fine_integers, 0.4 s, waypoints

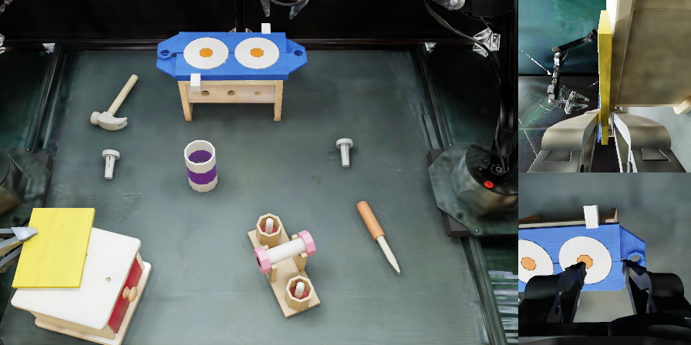R 286 -78 222, -9 11 -99, -9 -99 -10, 38. L -132 334 117, 35 -94 -1, -1 1 -100, 8. Camera -500 -11 857, 55 -3 -84, -2 -100 2
28627,-7791,22154,-30330,1232,1379,3815,-13242,33359,11731,-3701,20378,-20200,762

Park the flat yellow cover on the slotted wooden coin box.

33228,-5363,16993,-31426,56,-28,3778,-13247,33358,11732,-3686,20386,-20212,0
